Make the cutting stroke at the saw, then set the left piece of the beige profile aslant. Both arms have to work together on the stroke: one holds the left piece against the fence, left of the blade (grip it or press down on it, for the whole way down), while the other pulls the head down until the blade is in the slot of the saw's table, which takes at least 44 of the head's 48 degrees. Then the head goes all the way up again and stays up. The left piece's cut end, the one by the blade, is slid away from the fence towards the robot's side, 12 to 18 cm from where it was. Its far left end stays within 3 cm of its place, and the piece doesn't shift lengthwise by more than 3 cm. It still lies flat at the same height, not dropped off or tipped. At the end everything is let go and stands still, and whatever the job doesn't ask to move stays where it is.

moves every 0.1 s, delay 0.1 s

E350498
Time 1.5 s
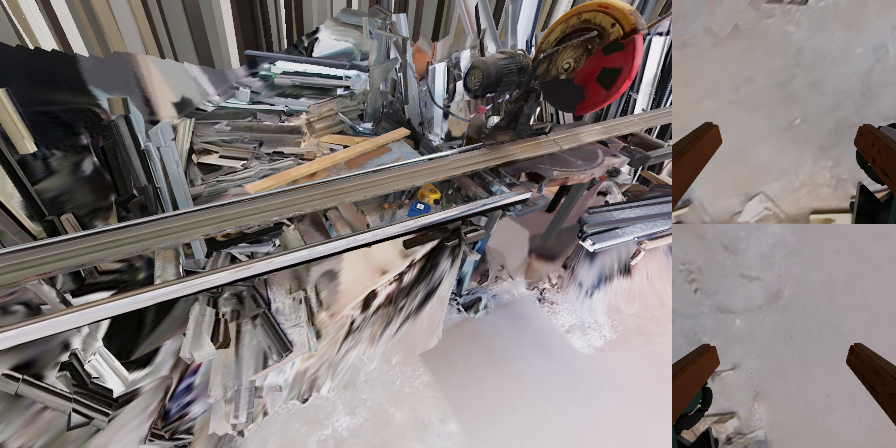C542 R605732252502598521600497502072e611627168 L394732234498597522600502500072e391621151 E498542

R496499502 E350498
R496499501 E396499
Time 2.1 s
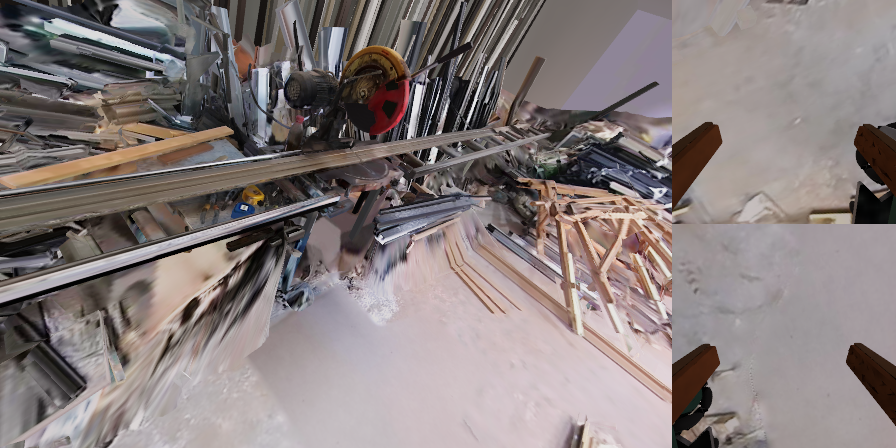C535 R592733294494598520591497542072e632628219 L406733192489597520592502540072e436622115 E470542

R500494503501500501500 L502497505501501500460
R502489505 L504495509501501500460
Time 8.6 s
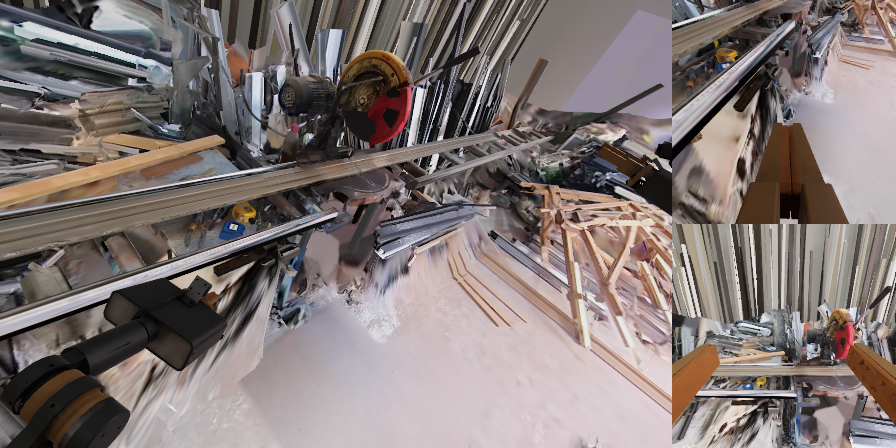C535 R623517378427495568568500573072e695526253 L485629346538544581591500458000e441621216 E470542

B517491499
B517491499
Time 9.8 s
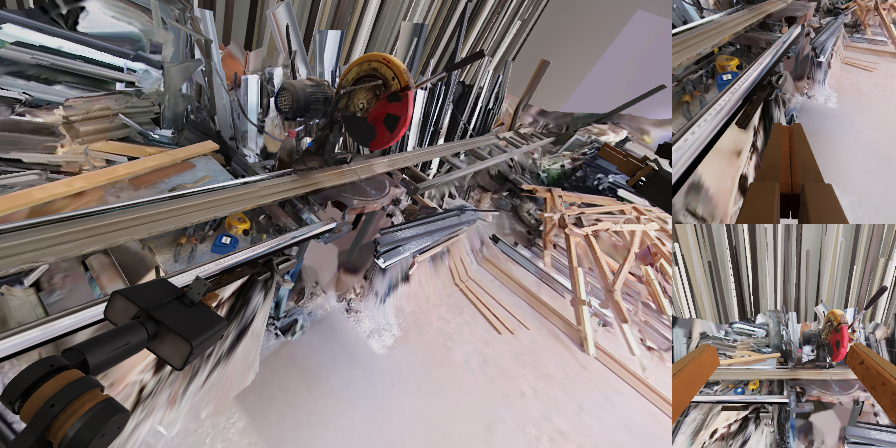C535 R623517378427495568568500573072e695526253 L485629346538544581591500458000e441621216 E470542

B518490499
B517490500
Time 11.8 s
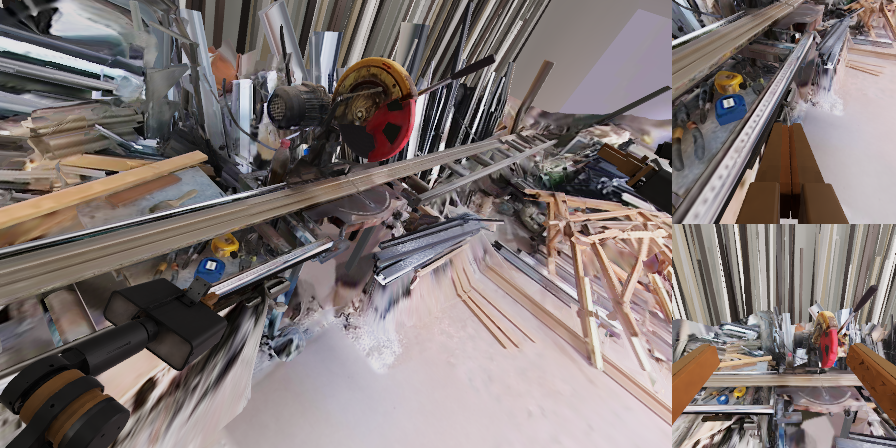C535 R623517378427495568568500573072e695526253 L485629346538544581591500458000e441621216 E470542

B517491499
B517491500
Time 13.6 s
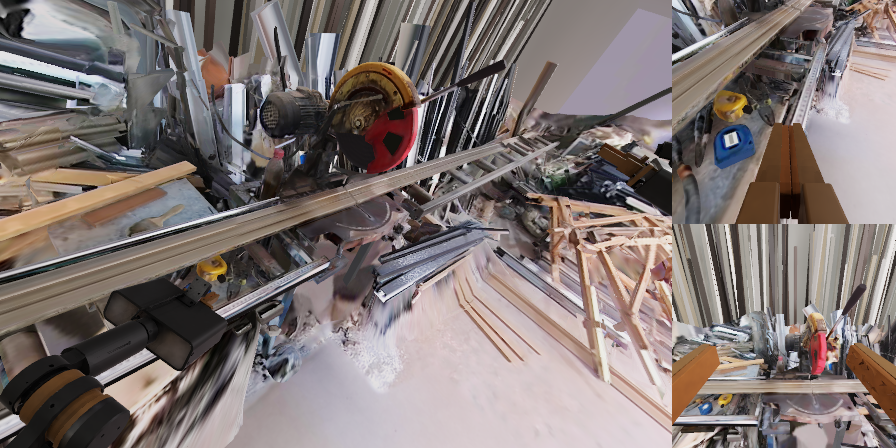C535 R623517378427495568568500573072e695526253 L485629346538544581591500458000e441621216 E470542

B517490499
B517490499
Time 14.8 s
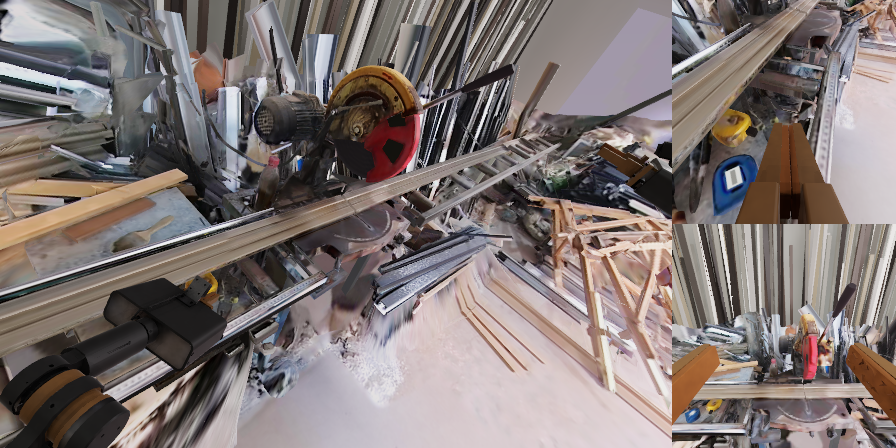C535 R623517378427495568568500573072e695526253 L485629346538544581591500458000e441621216 E470542

B517491499
B517490499
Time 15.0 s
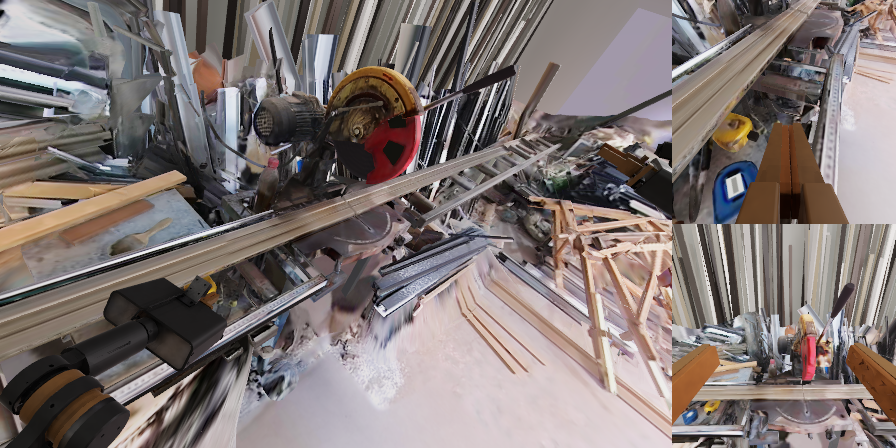C535 R623517378427495568568500573072e695526253 L485629346538544581591500458000e441621216 E470542

B517490500
B517490499
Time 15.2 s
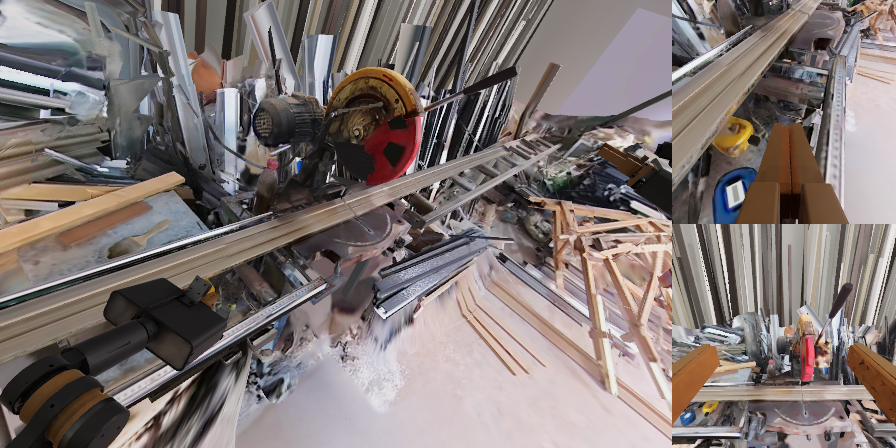C535 R623517378427495568568500573072e695526254 L485629346538544581591500458000e441621216 E470542

B517491499
B517491499
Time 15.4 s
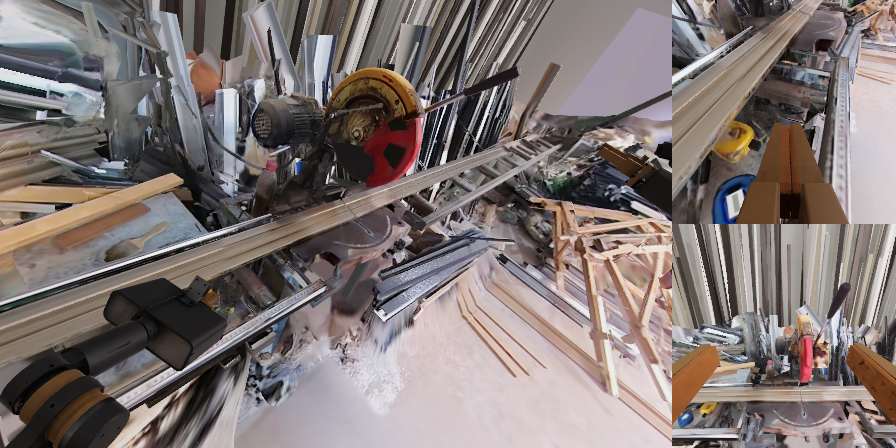C535 R623517378427495568568500573072e695526253 L485629346538544581591500458000e441621216 E470542

B517491499
B517491499
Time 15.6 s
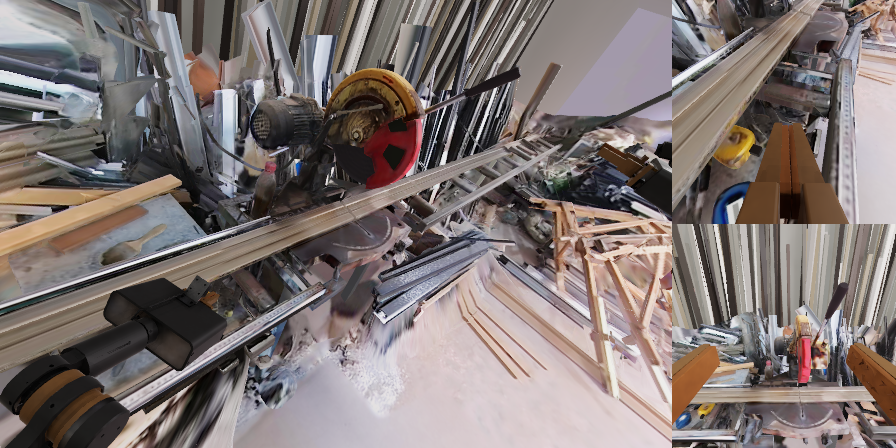C535 R623517378427495568568500573072e695526254 L485629346538544581591500458000e441621216 E470542

B518490500
B518490499
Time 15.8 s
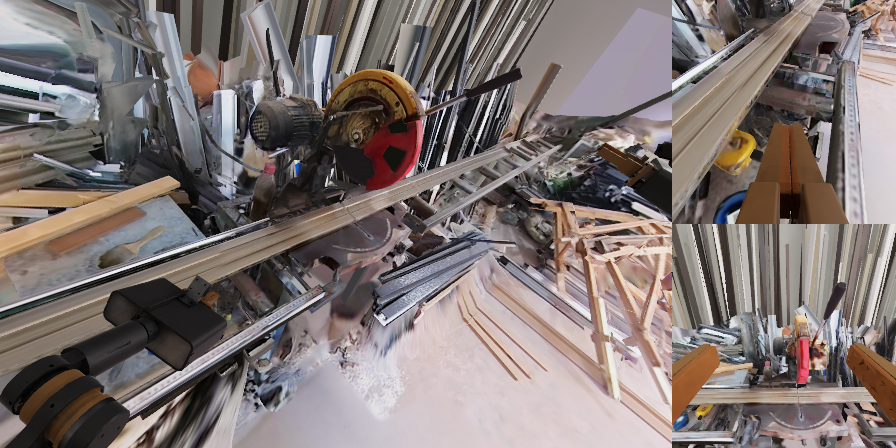C535 R623517378427495568568500573072e695526254 L485629346538544581591500458000e441621216 E470542

B518490499
B517490500
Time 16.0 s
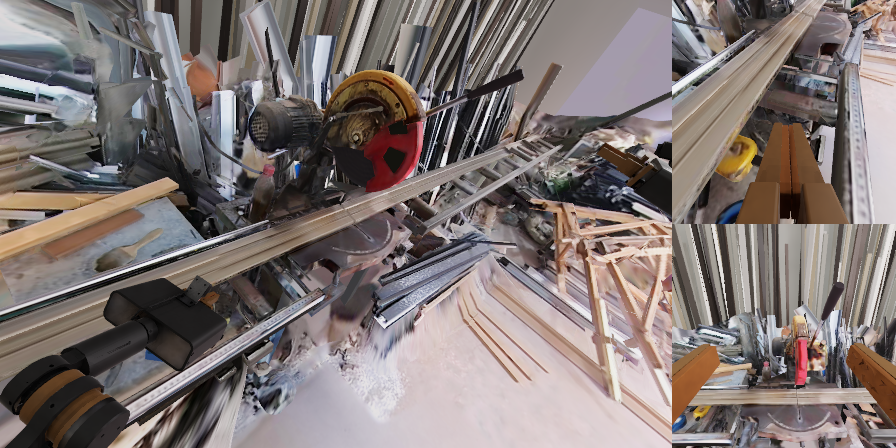C535 R623517378427495568568500573072e695526254 L485629346538544581591500458000e441621216 E470542

B517491500
B517491499
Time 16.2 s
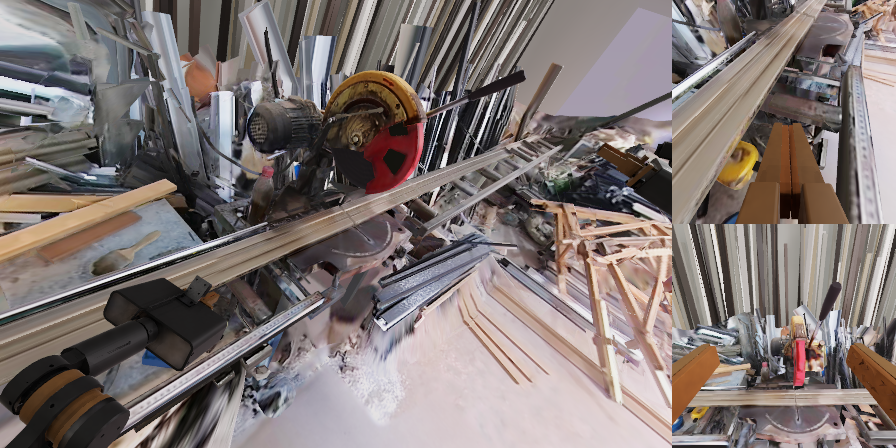C535 R623517378427495568568500573072e695526253 L485629346538544581591500458000e441621216 E470542

B517491499
B517491499
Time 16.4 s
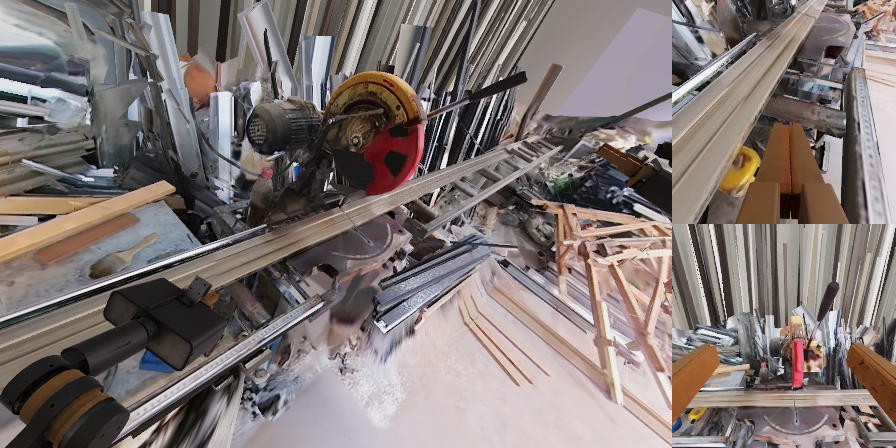C535 R623517378427495568568500573072e695526254 L485629346538544581591500458000e441621216 E470542

B517490499
B517490500
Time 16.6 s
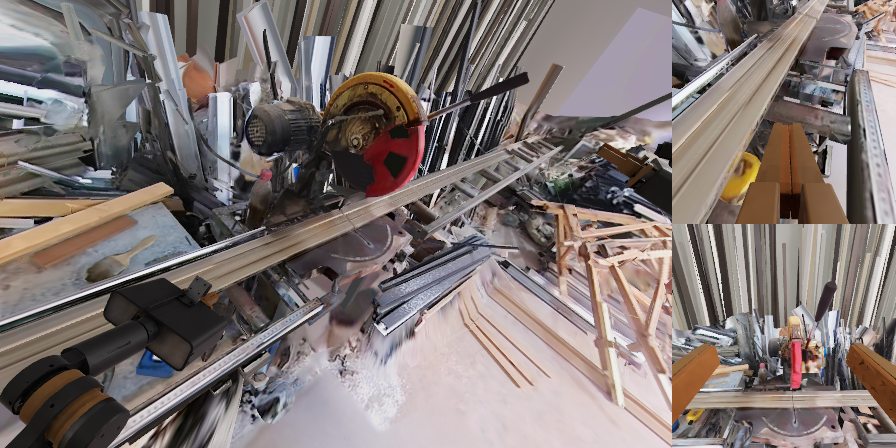C535 R623517378427495568568500573072e695526254 L485629346538544581591500458000e441621216 E470542

B517490500
B518490499
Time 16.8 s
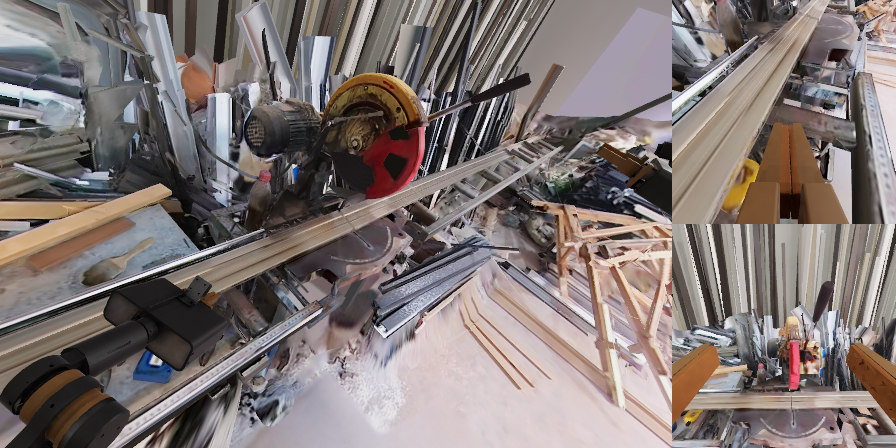C535 R623517378427495568568500573072e695526254 L485629346538544581591500458000e441621216 E470542

B518491499
B518491499
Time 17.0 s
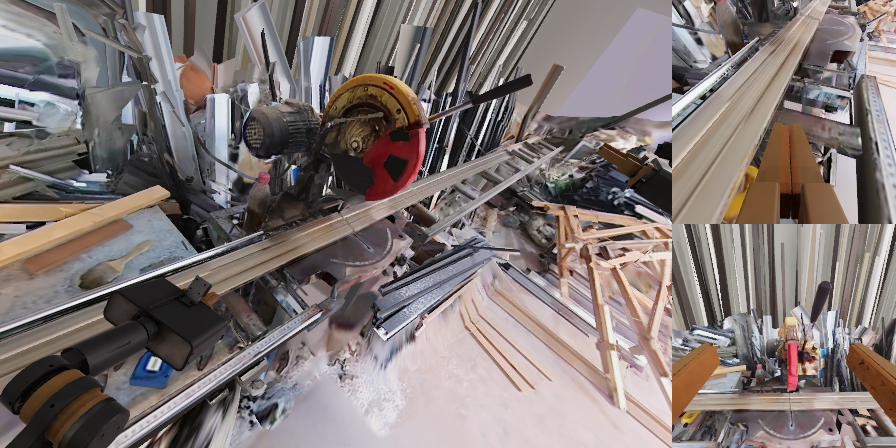C535 R623517378427495568568500573072e695526254 L485629346538544581591500458000e441621216 E470542

B517491500
B517491500
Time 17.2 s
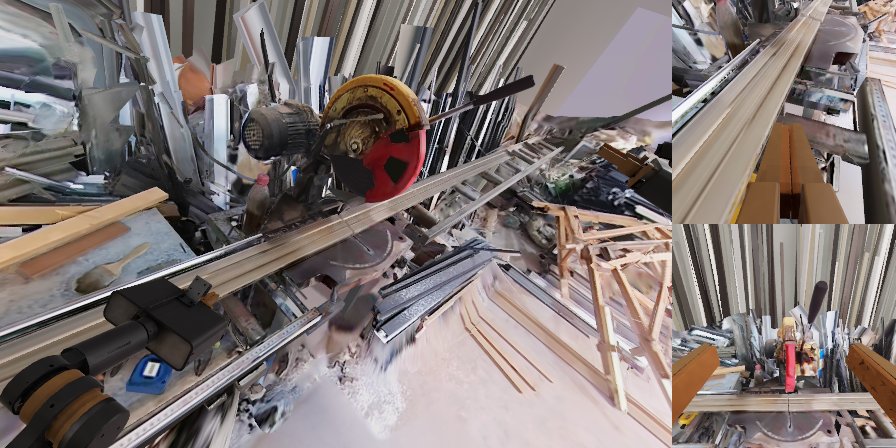C535 R623517378427495568568500573072e695526254 L485629346538544581591500458000e441621216 E470542

B517490499
B517490499
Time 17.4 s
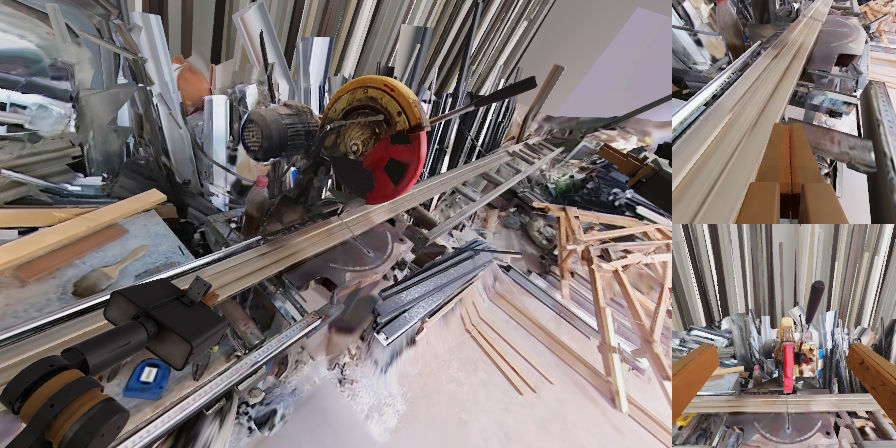C535 R623517378427495568568500573072e695526254 L485629346538544581591500458000e441621216 E470542

B517490499
B517490499
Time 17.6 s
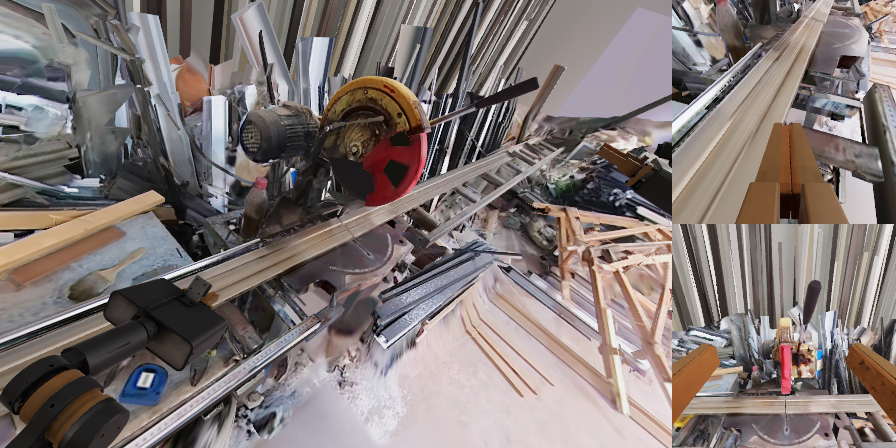C535 R623517378427495568568500573072e695526254 L485629346538544581591500458000e441621216 E470542

B517491499
B517491500
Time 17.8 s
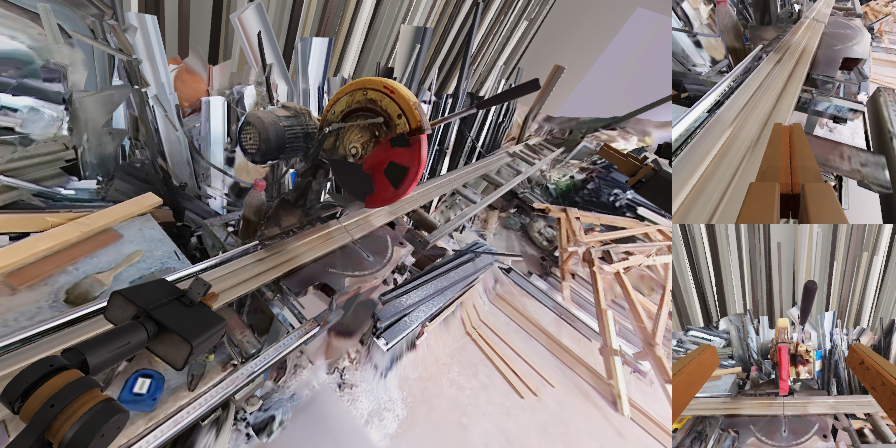C535 R623517378427495568568500573072e695526254 L485629346538544581591500458000e441621216 E470542

B517491500
B517491499
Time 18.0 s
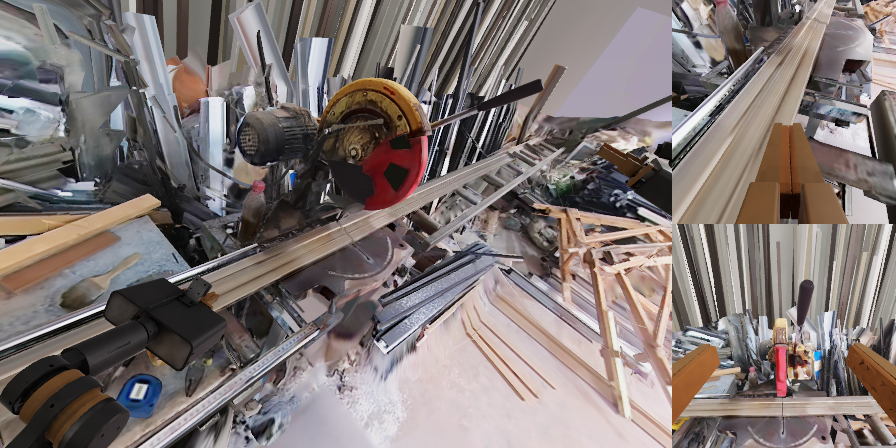C535 R623517378427495568568500573072e695526254 L485629346538544581591500458000e441621216 E470542

B518490499
B518490500
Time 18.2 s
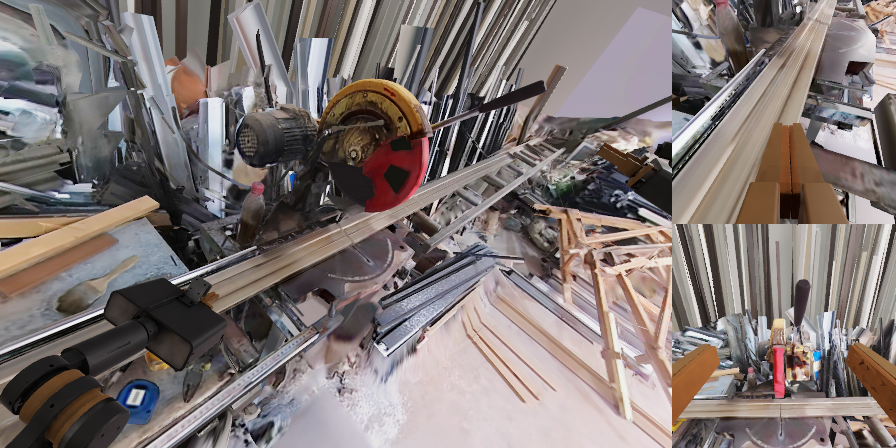C535 R623517378427495568568500573072e695526254 L485629346538544581591500458000e441621216 E470542

B518490499
B517490499
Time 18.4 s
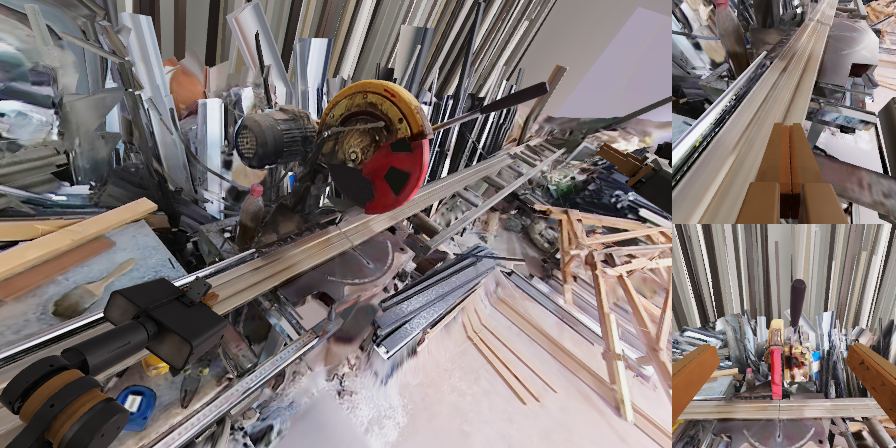C535 R623517378427495568568500573072e695526254 L485629346538544581591500458000e441621216 E470542

B517491500
B517491499
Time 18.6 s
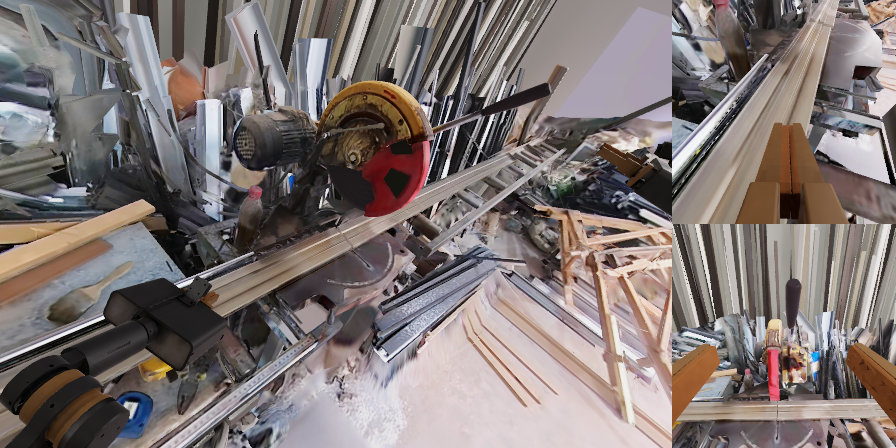C535 R623517378427495568568500573072e695526254 L485629346538544581591500458000e441621216 E470542

B517491499
B517491499
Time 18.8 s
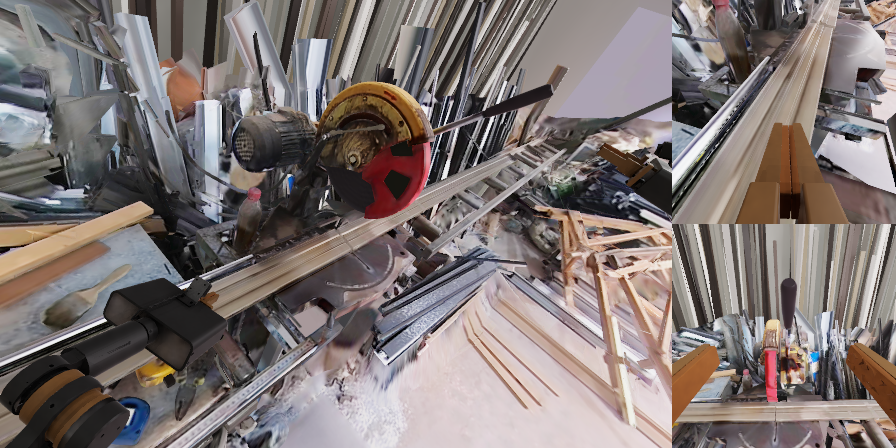C535 R623517378427495568568500573072e695526254 L485629346538544581591500458000e441621216 E470542

B513493500
B508495500
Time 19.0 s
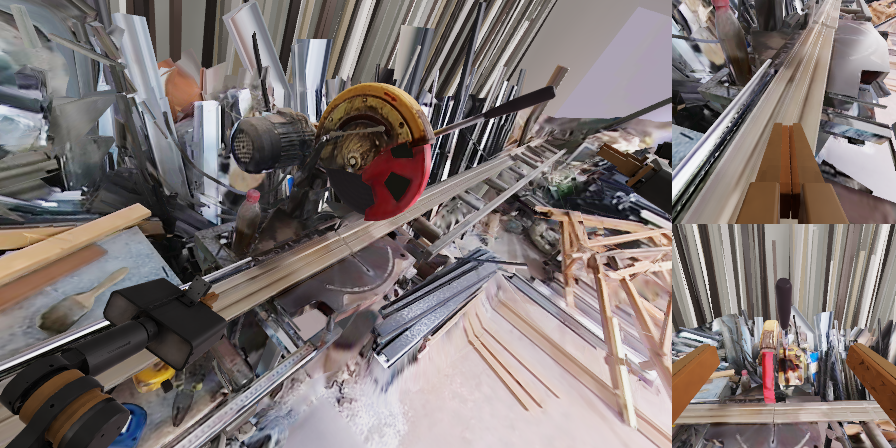C535 R623517378427495568568500573072e695526253 L485629346538544581591500458000e441621215 E470542

B504497500
hold
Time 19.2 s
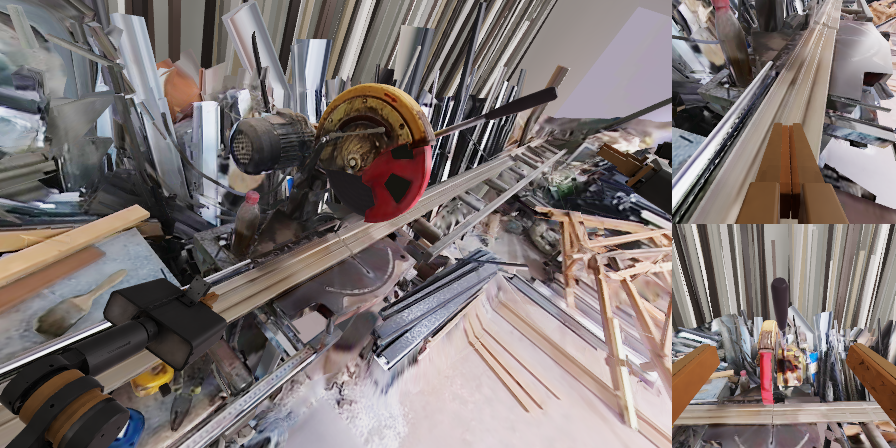C535 R623517378427495568568500573072e695526253 L485629346538544581591500458000e441621216 E470542

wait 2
R496499503499500498500 L499501502
R491497507498500497500 L498502503
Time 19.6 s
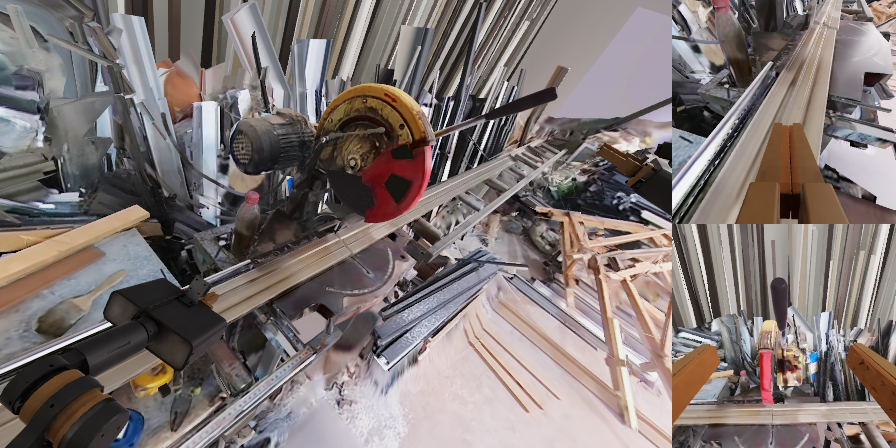C535 R622517378426495568568500574072e695526254 L485629346538544581591500458000e441621216 E470542

R482493515496500495500 L494505507
R474492522493500492500e495500534 L492507510
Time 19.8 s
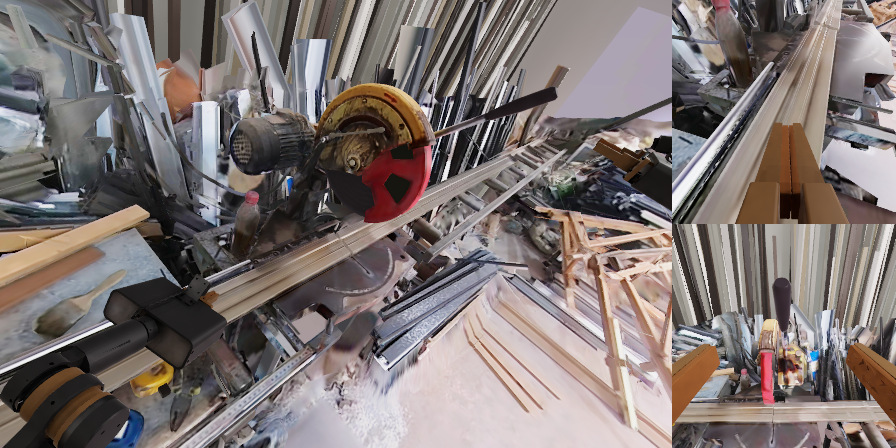C535 R619516380426499567567500574072e694525257 L484629347538544581591499458000e440621216 E470542

R470490524492500491500 L491508510501500501500
R471489525493500491500 L491508509
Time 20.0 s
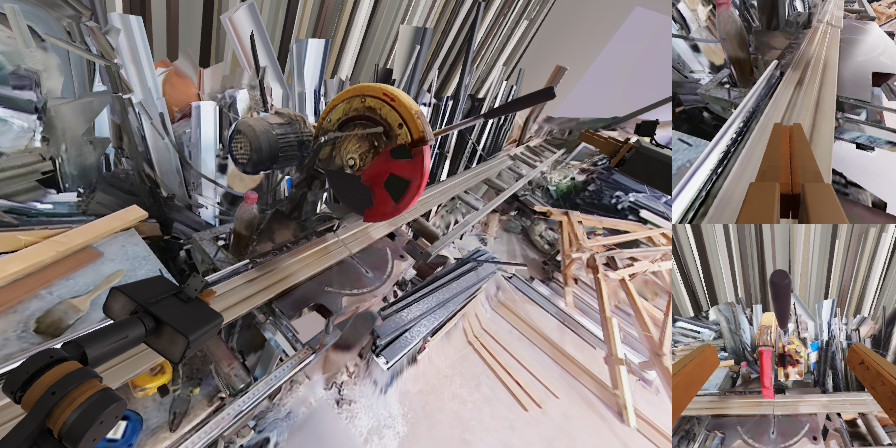C535 R614516385427509568568501573072e693524265 L482631350538544581591500458000e439620218 E470542

R470489523494499492500 L492510508
R472492522494500492500 L493511507
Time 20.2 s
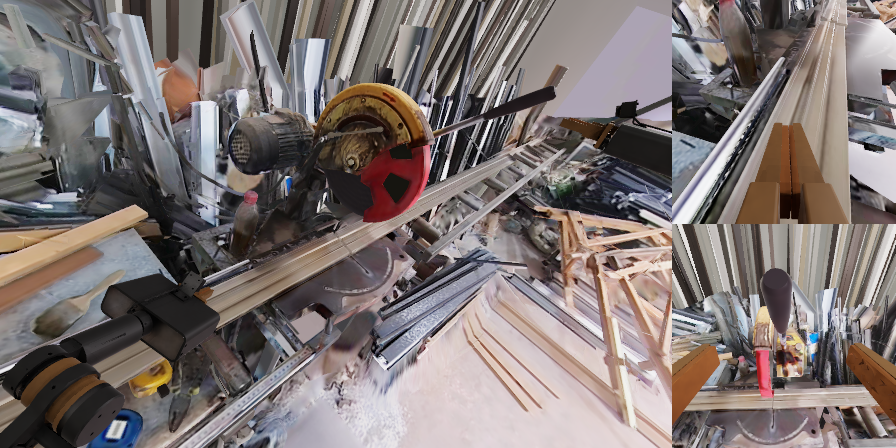C535 R608514390428518567568501573072e690522273 L481633351538544582591500458000e437620218 E470542

R477495519495500493500 L495510504
R480496516495499495500 L497508502
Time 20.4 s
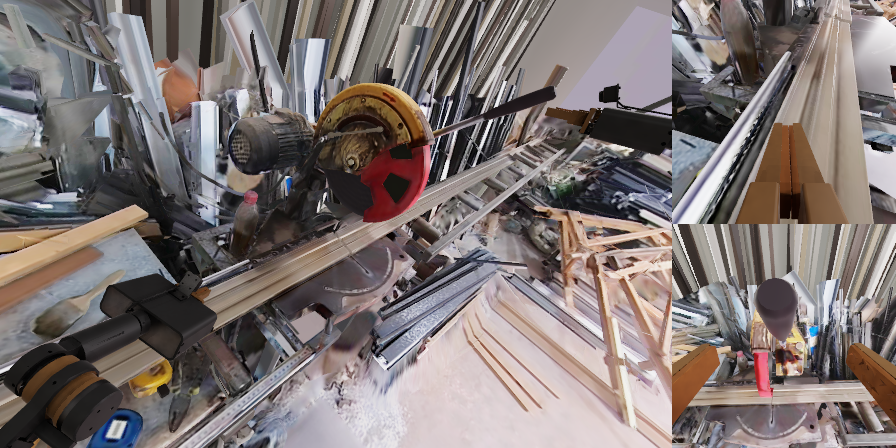C535 R602513395430525566569500573072e686519281 L479635353538544582591500458000e436620219 E470542

R483497513496500496474 L499507500
R487497511497500497474e486481511 L499506498
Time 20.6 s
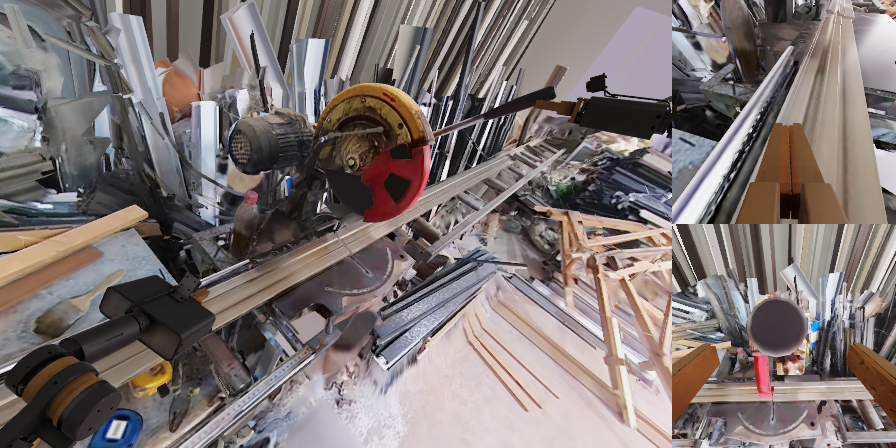C535 R599513398430530565568500573068e683515286 L479637353538544582591500458000e436620219 E470542

R492499507498500498483e489483505 L499506498
R496502504499500497494 L498505498
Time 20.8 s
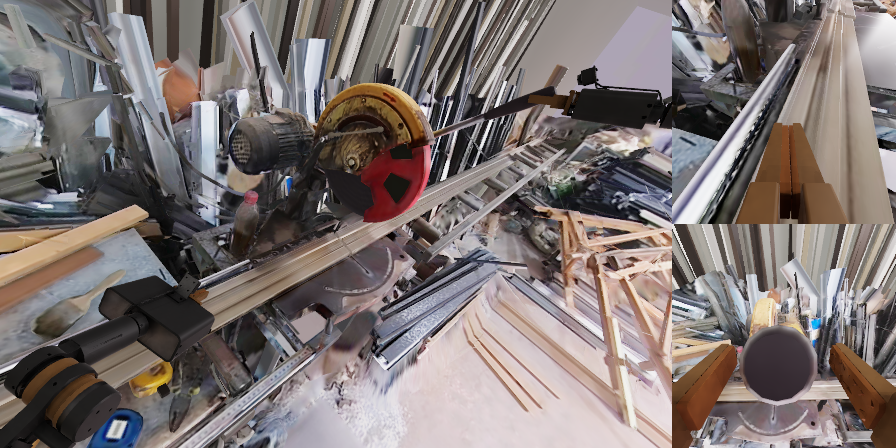C535 R596512400431533564568500573050e680512288 L479637353538543582591501458000e435620219 E470542

R497499502500500499460 L498505498
R500500501500500500460 L499505498
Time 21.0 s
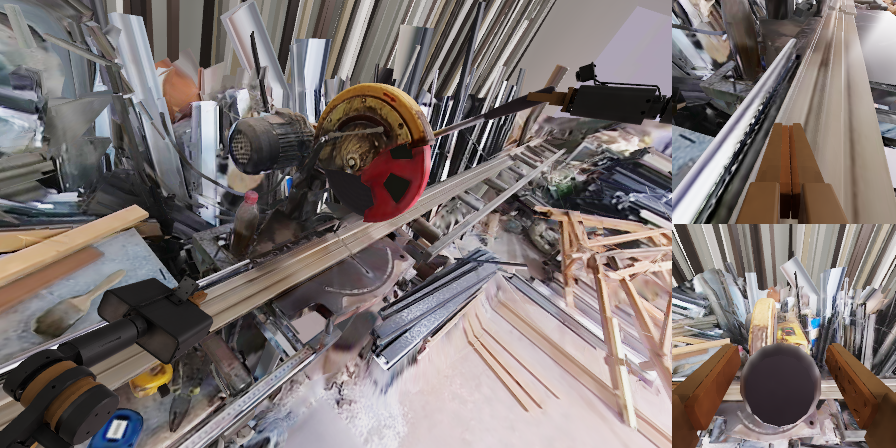C535 R595512401431534564568500573043e679511289 L478638353538543582591501458000e435620218 E470542

R500500500500500500462 L499505498
R500500500500500500474e498493496 L498505499
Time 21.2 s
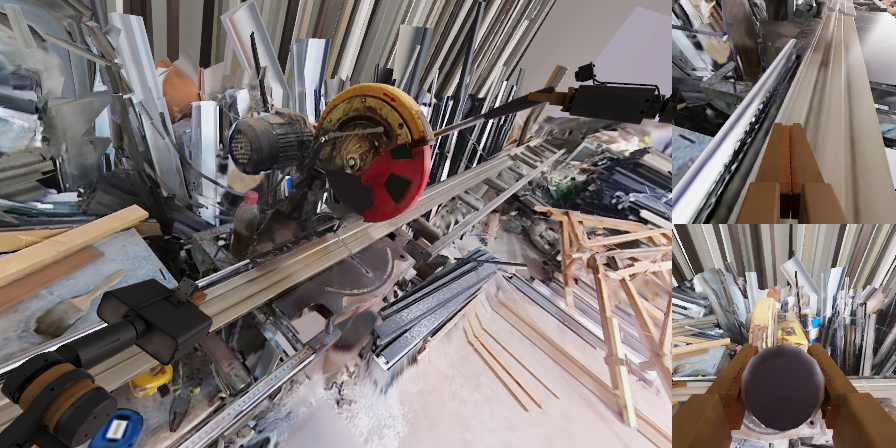C535 R595512401431534564568500573026e679510289 L478639353538543582591501458000e435621218 E470542

R500500500500500500476e498492496 L498505499
R500497499501500500476 L498505499
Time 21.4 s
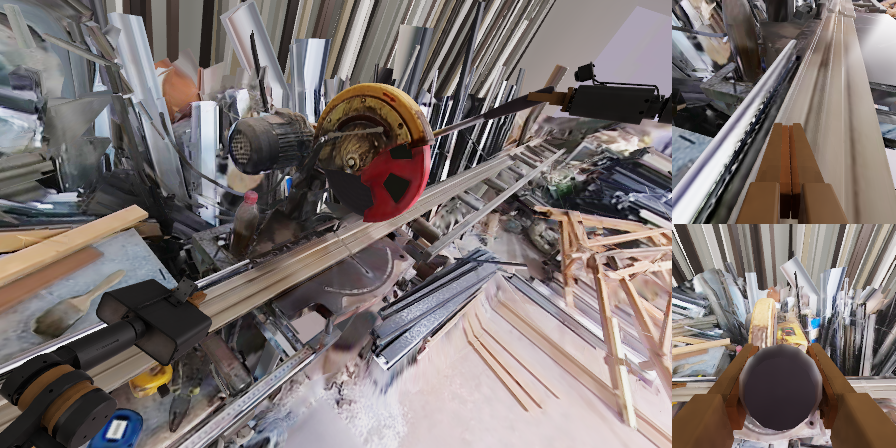C535 R595512401431534564568499573025e679509288 L478639353538542583591501458000e435621218 E470542

R500499500500500500476 L498503499
L499503499
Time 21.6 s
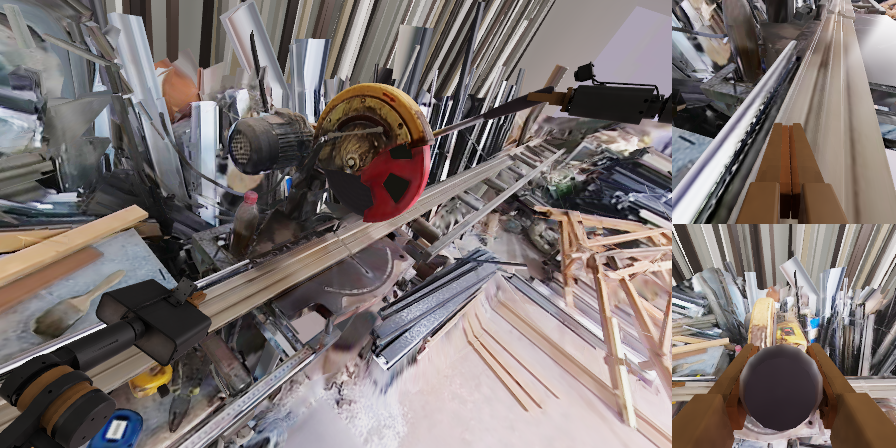C535 R595512401432534564568499573025e678509288 L478639353538542583591500458000e435621218 E470542

L499503499
L499503499
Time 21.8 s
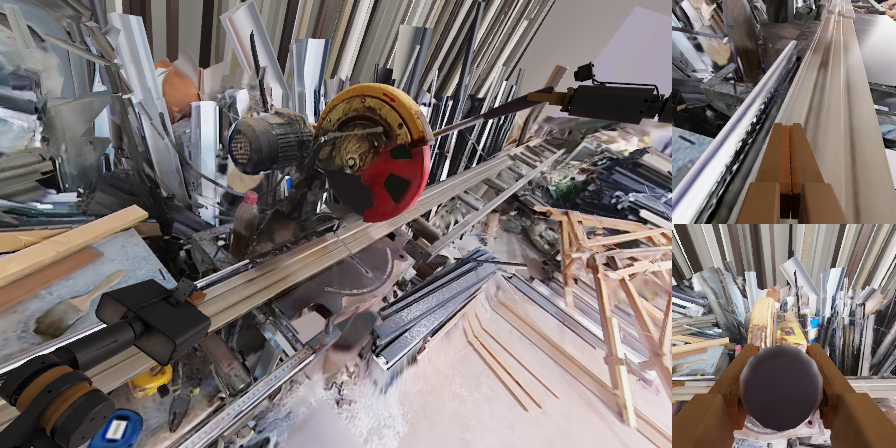C535 R595512401432534564568499573025e678509288 L478639353538542583591500458000e435621218 E470542

L500503499
L500502500
